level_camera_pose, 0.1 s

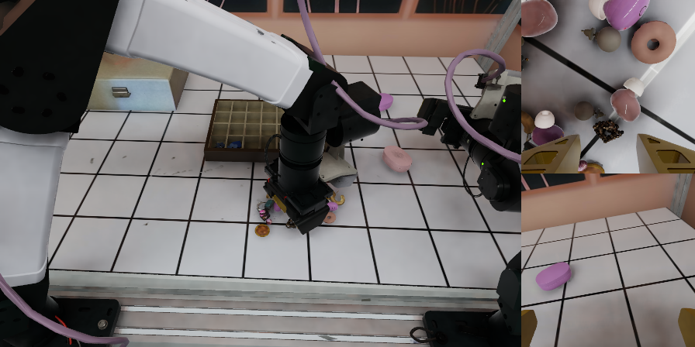R 358 367 501, 14 22 96, 98 11 -17, 93. L 52 440 328, 1 100 0, 54 0 -84, 31. Camera 468, 0 72 69, 100 1 0
R590592375514522596598511483093 L513610332501600500554500416031

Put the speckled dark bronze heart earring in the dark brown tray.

L513614332501600501555500416031
